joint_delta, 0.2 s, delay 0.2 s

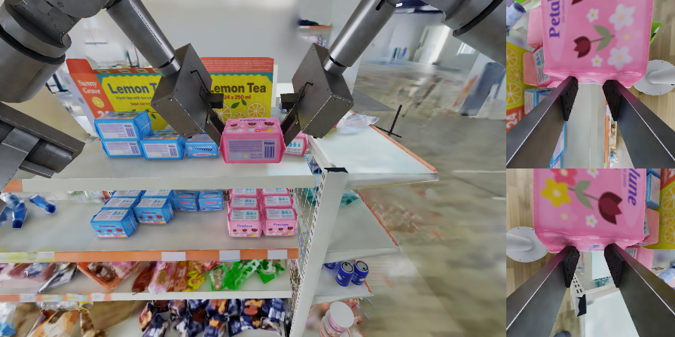R joints 28 78 15 -74 101 88 -26, 503 -73 532, 35 36 -86, 93 0 38, 31. L joints -24 88 -31 -80 -90 100 11, 506 75 533, 35 -37 -86, -93 -1 -37, 31. Torso joints 397. Base. Head 0 33. Camera 55 0 732, 84 0 -55, 0 -100 0

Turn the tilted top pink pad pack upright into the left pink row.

R500500500500500500500499 L500500500500500500500499 B481505500
